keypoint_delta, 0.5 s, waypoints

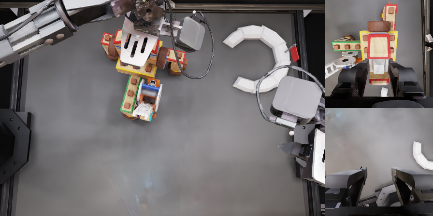R 219 425 14, -25 97 2, 38 8 92, 39. L -44 514 214, -1 100 0, 24 0 97, 31. Camera 712, 0 99 14, 100 0 0

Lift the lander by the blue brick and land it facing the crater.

R500500500502500504498500496 L495426495494501471516501530
